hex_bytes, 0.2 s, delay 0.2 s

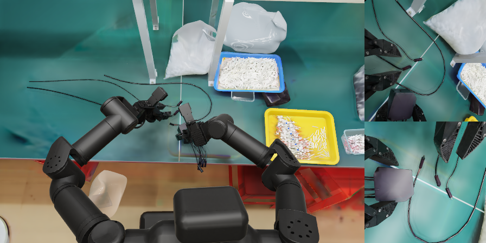R 48 1248 402, -15 94 31, 91 1 42, 79. L -59 1187 484, 45 81 37, 63 0 -77, 35. Camera 1277, 1 94 34, 100 -1 0

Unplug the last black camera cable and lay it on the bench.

80080080080080080071B79C71462091E8386B1AA4
